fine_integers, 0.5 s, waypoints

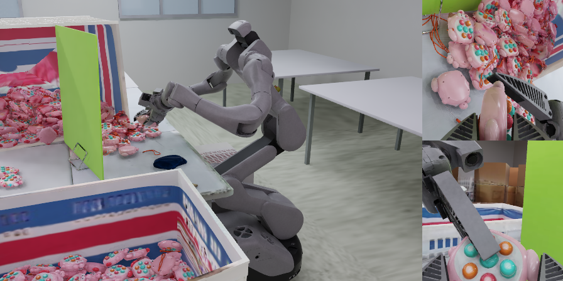R 443 -74 195, 53 84 -8, 85 -53 7, 99. L 443 -56 204, 19 -82 -55, -41 -57 71, 37. Base. Camera 793 1739 760, -33 -88 -34, -94 35 0
44283,-7359,19516,-16670,-10006,-15996,9923,44285,-5583,20415,21535,-3595,4582,3659,0,0,0

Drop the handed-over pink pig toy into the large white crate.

44311,-7361,19365,-16703,-10002,-15974,5834,44325,-5587,20265,21547,-3598,4568,0,0,0,6
